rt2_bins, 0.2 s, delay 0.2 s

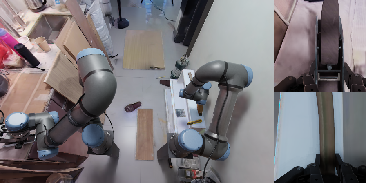R 556 -554 -321, 37 -15 -92, 4 -98 17, 27. L -28 692 18, -12 50 -86, 98 22 -1, 46. Camera -148 29 839, 50 1 -87, 4 -100 1

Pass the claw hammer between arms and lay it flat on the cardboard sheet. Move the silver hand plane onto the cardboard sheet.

0 129 129 137 128 128 128 255 129 128 133 128 128 128 236
